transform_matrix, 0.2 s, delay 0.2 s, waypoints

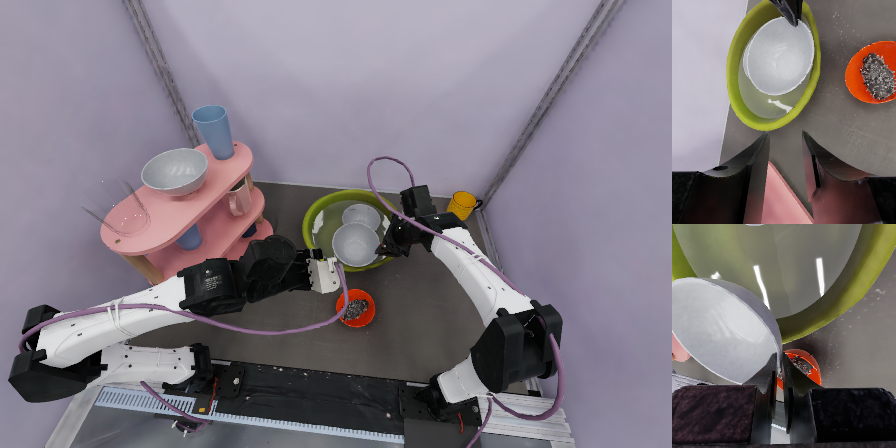R 342 -135 179, 42 34 -84, -17 -88 -44, 4. L 224 29 279, 60 -63 -49, -76 -25 -60, 29. Camera -87 -35 827, 62 4 -79, 9 -100 2
right matrix: 0.891 -0.173 0.420 0.342 -0.330 -0.881 0.338 -0.135 0.312 -0.440 -0.842 0.179; gripper: 0.004
left matrix: -0.259 -0.756 0.601 0.224 -0.735 -0.249 -0.630 0.029 0.627 -0.605 -0.491 0.279; gripper: 0.029

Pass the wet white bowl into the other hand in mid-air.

right matrix: 0.894 0.082 0.441 0.313 -0.151 -0.870 0.469 -0.124 0.422 -0.486 -0.765 0.205; gripper: 0.000
left matrix: -0.428 -0.777 0.461 0.213 -0.676 -0.063 -0.734 -0.017 0.600 -0.626 -0.498 0.254; gripper: 0.030
